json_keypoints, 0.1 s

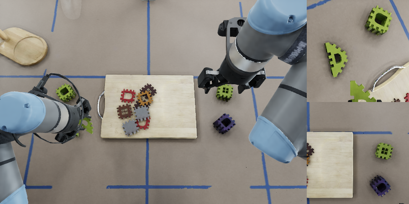R 442 -209 235, 0 0 -100, -1 -100 0, 87. L 393 192 107, 20 -12 -97, 83 -50 23, 40. Camera 195 -17 815, 35 -1 -94, -1 -100 1
{"right": {"points": [442.2, -209.3, 354.9, 442.7, -155.7, 235.0, 441.5, -262.5, 234.9]}, "left": {"points": [368.3, 206.0, 223.6, 417.5, 176.8, 113.9, 367.9, 206.9, 99.9]}}

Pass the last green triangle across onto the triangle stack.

{"right": {"points": [440.9, -208.5, 355.6, 441.3, -155.4, 235.6, 440.8, -261.8, 235.6]}, "left": {"points": [385.6, 218.2, 202.2, 405.8, 211.2, 82.3, 366.6, 224.0, 82.1]}}
